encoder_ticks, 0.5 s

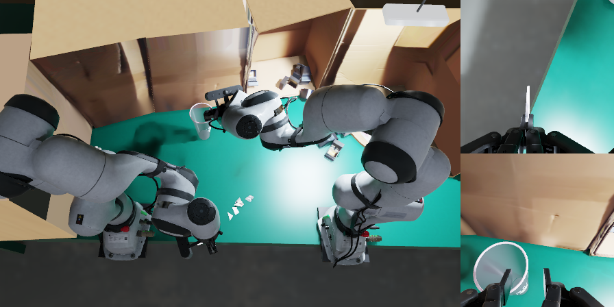R joints -12 -2 66 -137 -72 162 101, 360 74 227, 62 29 -73, 35 -93 -7, 42. L joints -97 -23 -10 -167 -8 145 148, -91 90 122, -1 0 -100, 93 37 -1, 3. Camera -300 29 1284, 42 -1 -91, 2 -100 1
1916,2021,2794,488,1223,3893,3196,42,939,1782,1936,144,1962,3695,3728,3

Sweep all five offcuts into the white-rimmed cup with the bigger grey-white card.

1913,2096,2798,509,1156,3862,3243,42,939,1784,1938,147,1977,3694,3714,0
